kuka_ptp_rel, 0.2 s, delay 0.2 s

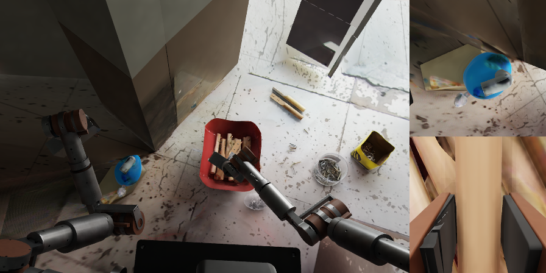R joints -61 107 70 -40 -18 55 76, 480 -31 71, 36 1 -93, -47 -86 -20, 22. L joints -114 -107 73 -118 24 120 -26, 451 452 334, 24 0 -97, 64 -75 15, 72. Camera 35 48 1477, 37 1 -93, 5 -100 1

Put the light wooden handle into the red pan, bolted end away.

R: PTP_REL {A1 0.10, A2 0.10, A3 -0.04, A4 0.02, A5 -0.07, A6 -0.20, A7 0.05}
R: GRIP(36.0)
